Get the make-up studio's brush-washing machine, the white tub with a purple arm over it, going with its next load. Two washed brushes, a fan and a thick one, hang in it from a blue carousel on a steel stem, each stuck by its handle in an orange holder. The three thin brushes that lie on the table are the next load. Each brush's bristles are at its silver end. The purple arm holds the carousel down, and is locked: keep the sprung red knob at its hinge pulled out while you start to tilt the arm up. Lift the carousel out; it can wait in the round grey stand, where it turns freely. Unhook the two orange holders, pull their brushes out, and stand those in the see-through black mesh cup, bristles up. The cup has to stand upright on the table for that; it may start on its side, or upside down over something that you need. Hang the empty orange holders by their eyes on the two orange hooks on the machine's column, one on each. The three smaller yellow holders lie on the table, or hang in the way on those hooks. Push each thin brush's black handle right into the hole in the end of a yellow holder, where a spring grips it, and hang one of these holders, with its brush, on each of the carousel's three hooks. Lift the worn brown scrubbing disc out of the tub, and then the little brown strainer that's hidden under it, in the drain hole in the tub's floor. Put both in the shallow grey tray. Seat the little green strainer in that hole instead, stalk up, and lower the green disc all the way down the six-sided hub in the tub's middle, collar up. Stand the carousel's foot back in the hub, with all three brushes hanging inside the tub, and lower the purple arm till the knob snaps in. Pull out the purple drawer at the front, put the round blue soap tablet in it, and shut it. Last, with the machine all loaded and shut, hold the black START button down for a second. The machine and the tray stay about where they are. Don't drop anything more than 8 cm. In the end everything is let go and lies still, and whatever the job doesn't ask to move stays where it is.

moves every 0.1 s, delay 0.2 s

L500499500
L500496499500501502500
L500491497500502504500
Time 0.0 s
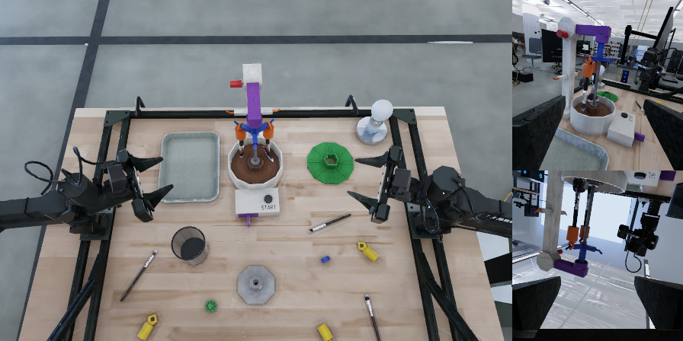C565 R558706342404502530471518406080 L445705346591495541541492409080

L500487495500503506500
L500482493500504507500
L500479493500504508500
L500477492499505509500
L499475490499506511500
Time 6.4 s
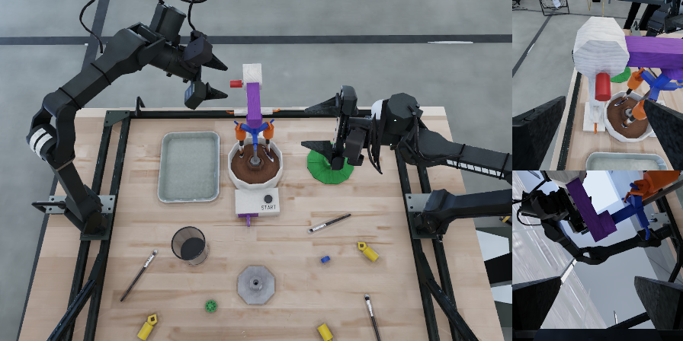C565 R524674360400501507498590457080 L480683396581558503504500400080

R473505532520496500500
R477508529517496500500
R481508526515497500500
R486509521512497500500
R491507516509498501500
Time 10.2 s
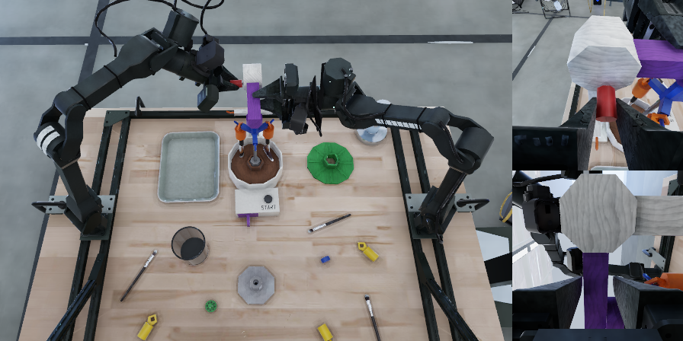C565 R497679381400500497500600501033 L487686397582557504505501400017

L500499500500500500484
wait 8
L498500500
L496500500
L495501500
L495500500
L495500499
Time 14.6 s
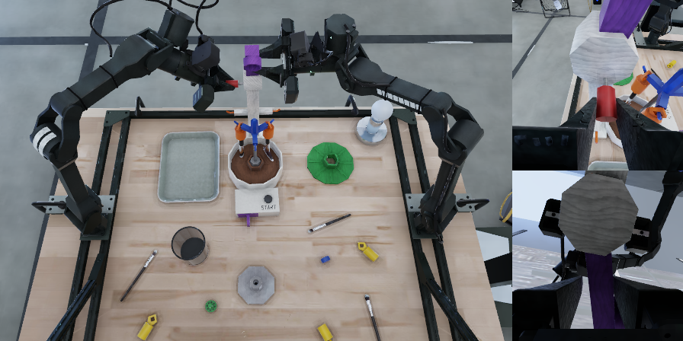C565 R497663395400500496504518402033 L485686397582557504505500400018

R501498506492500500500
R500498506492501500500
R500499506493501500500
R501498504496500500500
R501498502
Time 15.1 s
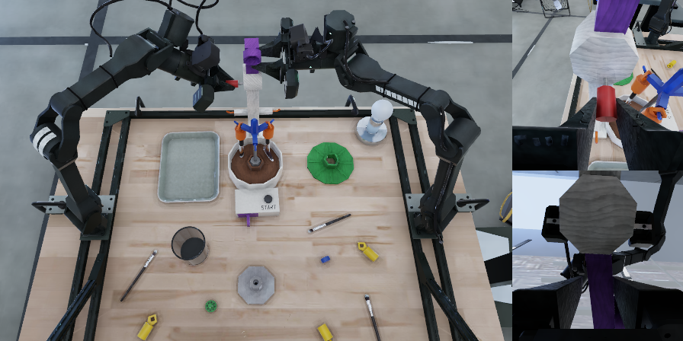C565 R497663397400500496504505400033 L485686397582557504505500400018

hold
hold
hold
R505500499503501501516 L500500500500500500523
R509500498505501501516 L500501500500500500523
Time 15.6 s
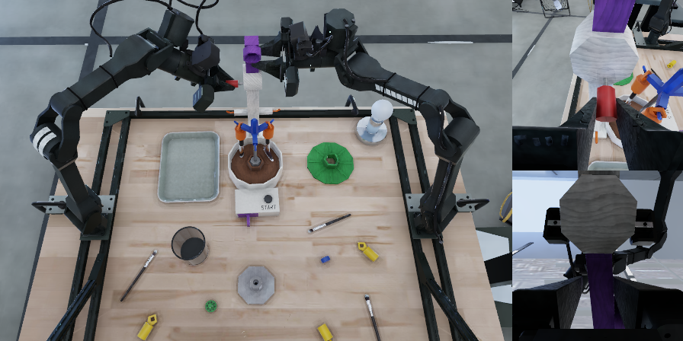C565 R497663397400500496504502400033 L485686397582557504505500400018

R511500497505500500510 L500500500500500500520
R507500497503499500500 L501501499
R506500498 L499499499
R507501499 L497498498
R508500499 L496498499
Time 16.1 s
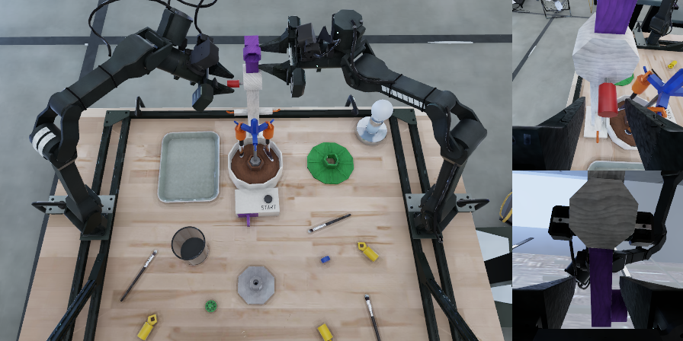C565 R501663398400500498502508400048 L484686397582557504505501400040

R508500499 L496498499
R507500499 L497498499
R506500499 L497498499
R505500499 L497499499
R505499499 L497499499
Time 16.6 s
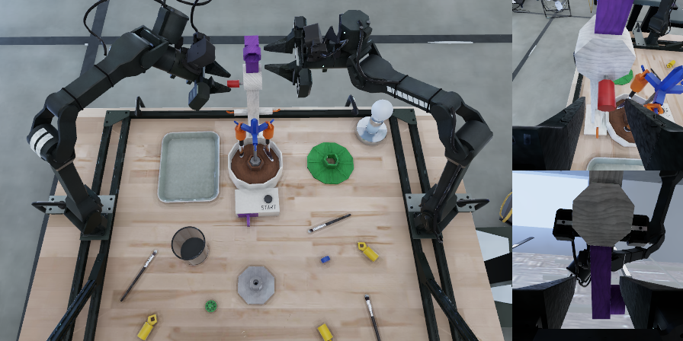C565 R505663398400499498502508400048 L482684397582557504505500400040

R502500499 L497499499
R501499498 L497499499
L497498499
L497498499
L497498499
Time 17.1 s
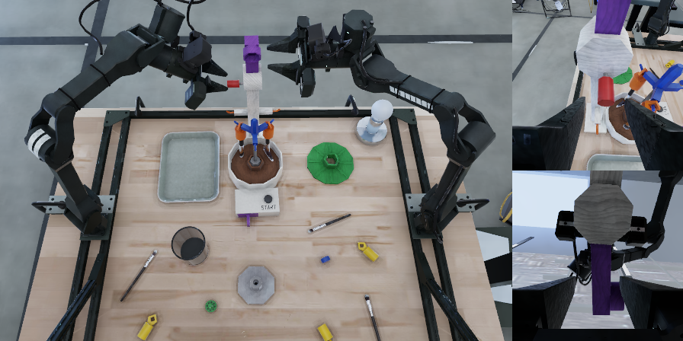C565 R506663398400499498502508400048 L480683397582557504505500400040

L497498499
L497498499
L496498499
L498499499
hold
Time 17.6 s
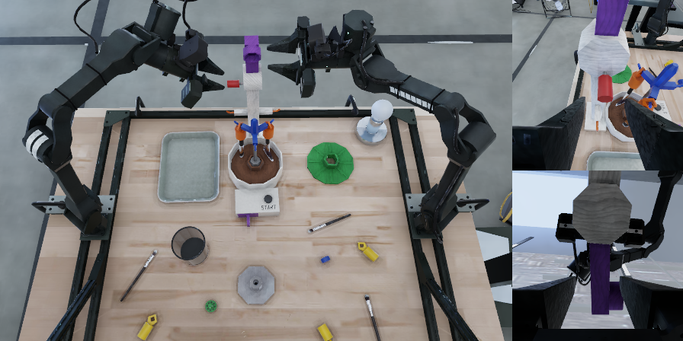C565 R506663398400499498502508400048 L478682397582557504505500400040

hold
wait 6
L500490492502498498500
L498471477506493494500
L497466472507492492500
L498480484504495495500
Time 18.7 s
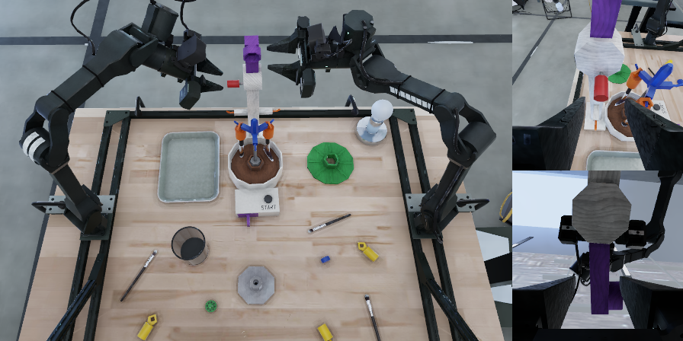C565 R506663397400499497503508400048 L478679394583555507507503400040

L499496497
hold
hold
hold
hold
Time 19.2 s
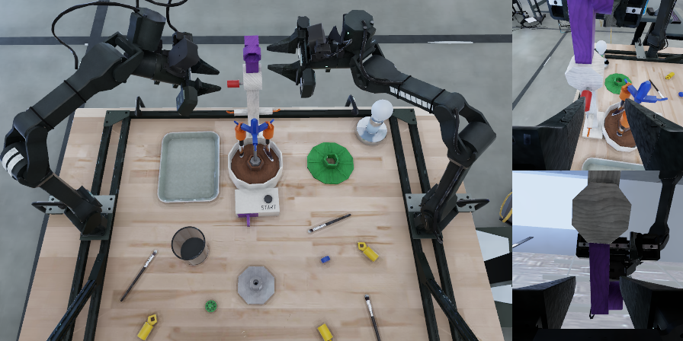C565 R506663397400499497503508400048 L477671388586550515513507401040

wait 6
L506505496500501499500
L520515484499503498500
L535527470497505497500
L541533459496506497500
L535531458496505497500
L522522469497503498500
L509509487
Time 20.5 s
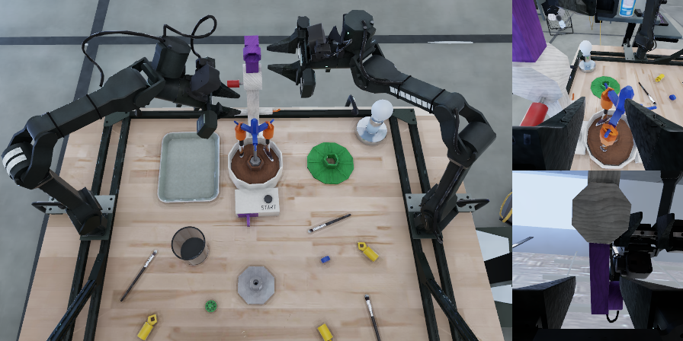C565 R506663397400499497503508400048 L491682376588547507507503400040

L502502497
hold
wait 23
L501501500
L504505500
L504506500
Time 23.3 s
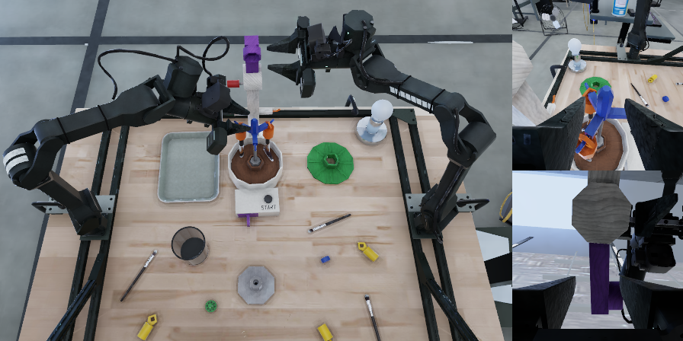C565 R506663397400499497503508400048 L495687370589546505505501400040

L504506500499500499500
L504505500
L504504500
L502504499
L502504500
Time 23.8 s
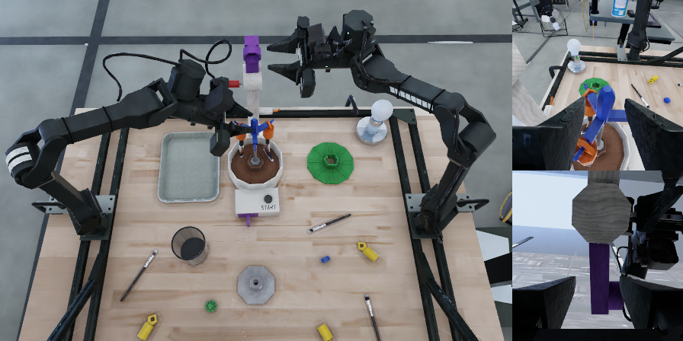C565 R506663397400499497503508400048 L497689370589544505505501400040

L503504500
L503504501
L503504500
L503504501
L504505501
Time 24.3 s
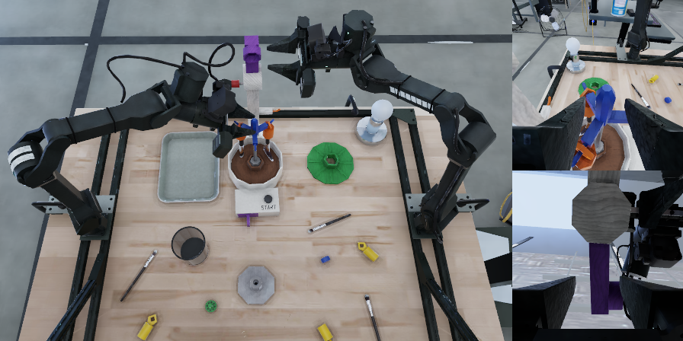C565 R506663397400499497503508400048 L498690370589544505505501400040

L504505501
L503505500
L502503500
hold
hold
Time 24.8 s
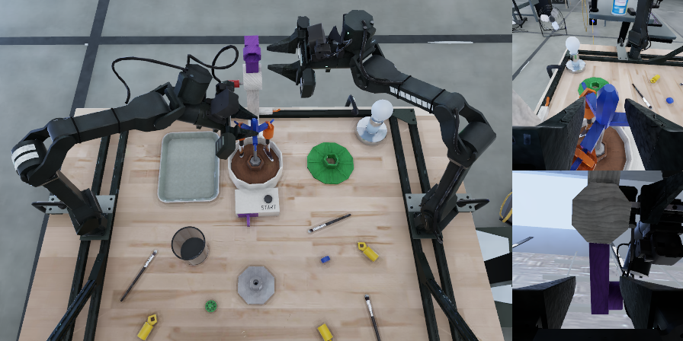C565 R506663397400499497503508400048 L499692370589544505505501400040

hold
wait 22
L500500500500500500460
L499500500500500500460
L500500500500500500474
L500500500500500500483
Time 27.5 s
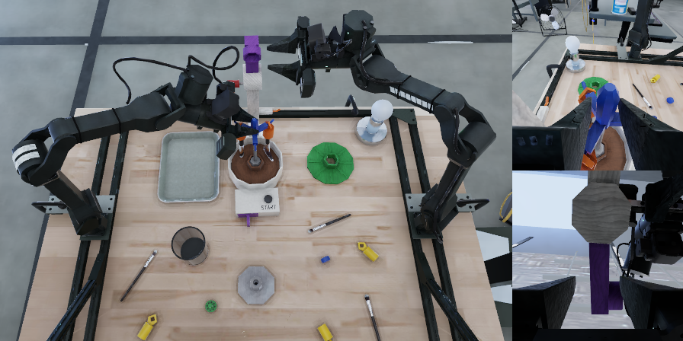C565 R506663397400499497503508400048 L500693370589545505505501400022

L500500500500500500483
L500500500500500500483
L500490500
L500480500
L500471500
L499469499
L494465499
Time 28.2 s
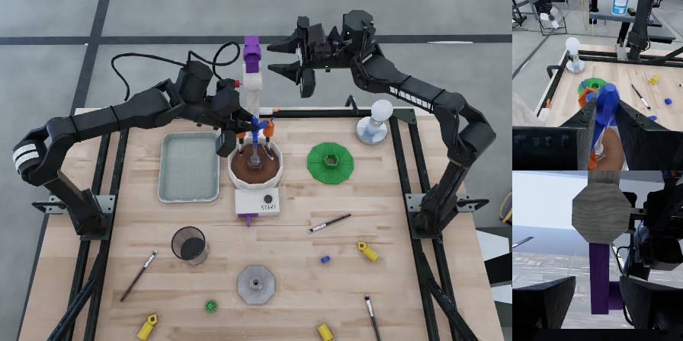C565 R506663397400499497503508400048 L500689370589545504505500400018

L489463500
L486468500
L486474499
L491485499
L497494499
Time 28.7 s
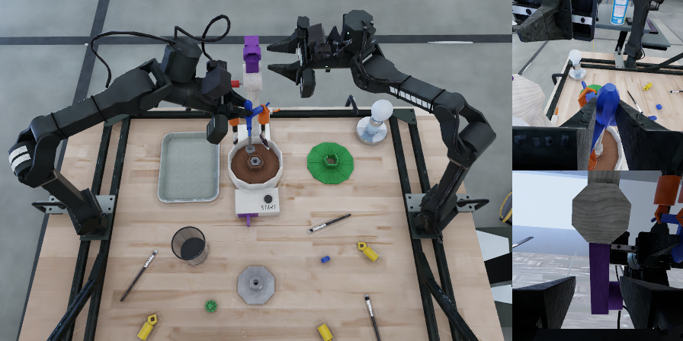C565 R506663397400499497503508400048 L496673370589545505505500400018

hold
hold
L500498500
L500498500
L500498500
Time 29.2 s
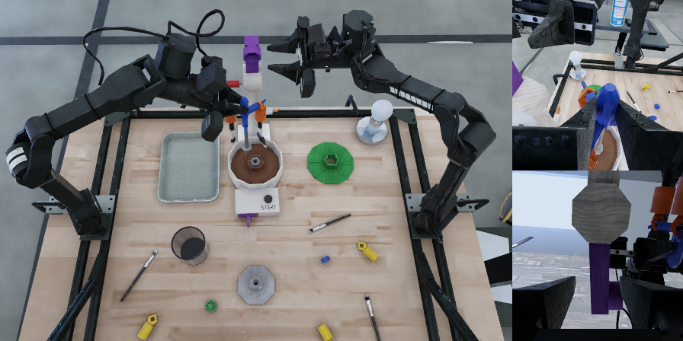C565 R506663397400499497503508400048 L494671370589545505505500400018

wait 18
L502501497
L508504487500500501490
L515508474499500503490
L520512460499500504490
L523514449499500504490
L523516438499500504490
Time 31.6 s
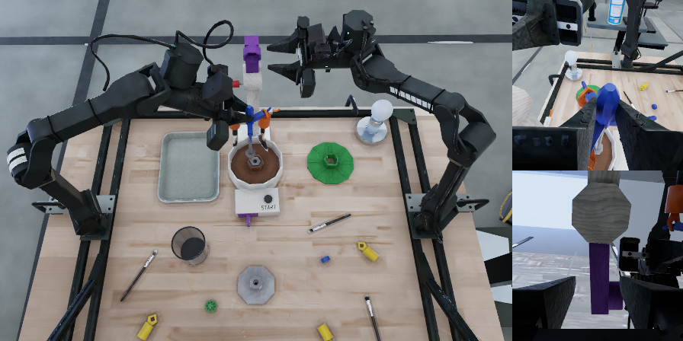C565 R506663397400499497503508400048 L498673363588547504504501400018

L520515429
L514514424
L508513421
L500511420
L494509423500499499490
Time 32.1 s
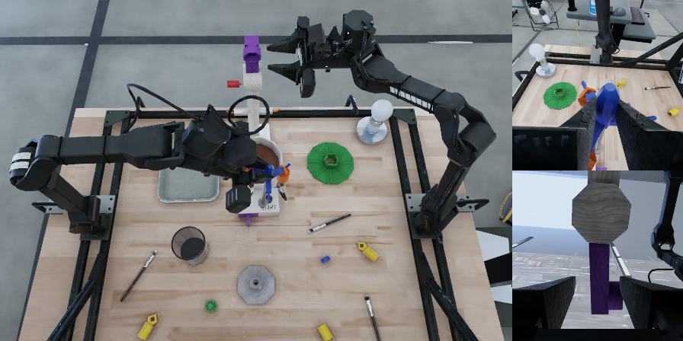C565 R506663397400499497503508400048 L508679328586550503504501400018

L488507430500499497490
L485505438500499497490
L484504450499499497490
L486502463
L491502479500499498490
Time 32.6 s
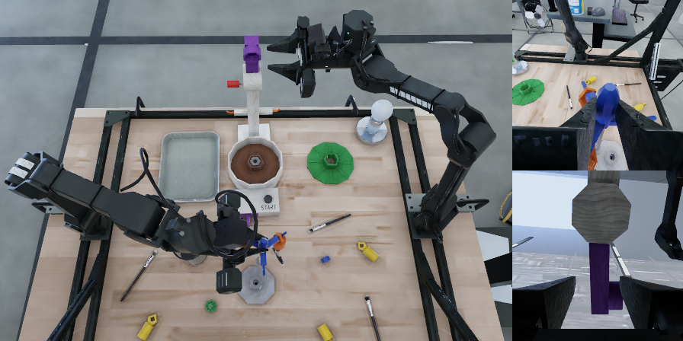C565 R506663397400499497503508400048 L503683292588547504504501400018

L497501492
hold
hold
hold
hold
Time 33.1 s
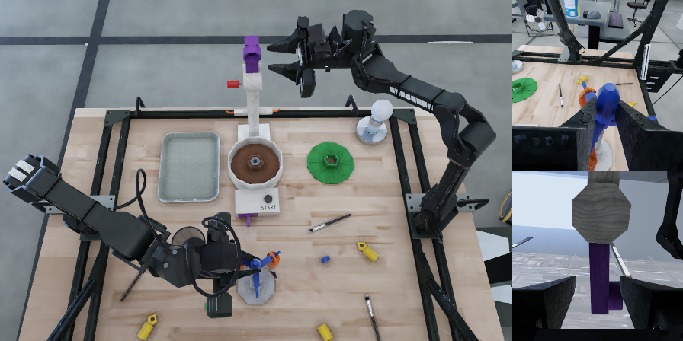C565 R506663397400499497503508400048 L500683285589545505505501400018

hold
hold
hold
hold
hold
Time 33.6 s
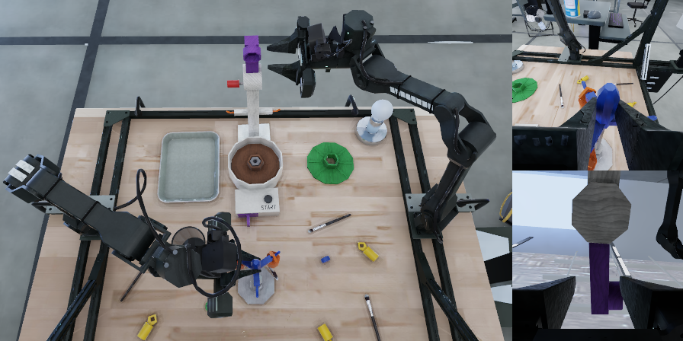C565 R506663397400499497503508400048 L500683285589545505505501400018

hold
hold
hold
hold
hold
hold
